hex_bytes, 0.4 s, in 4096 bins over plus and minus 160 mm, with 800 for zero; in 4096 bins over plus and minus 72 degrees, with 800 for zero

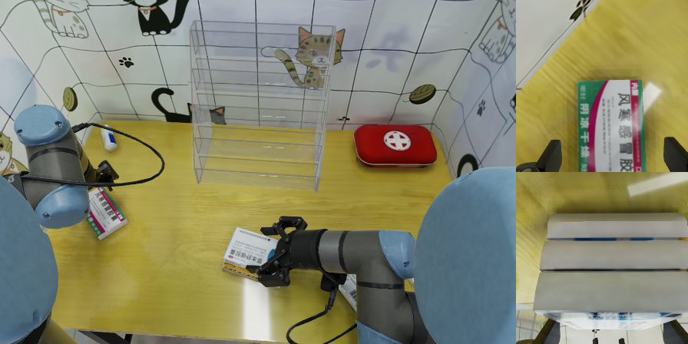R -14 690 323, -77 57 27, -33 0 -94, 87. L -407 687 456, -17 96 20, 76 0 65, 88. Camera 755, -1 79 61, 100 1 0

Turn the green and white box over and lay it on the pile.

7307F46CA80188283D000800800800800800800017
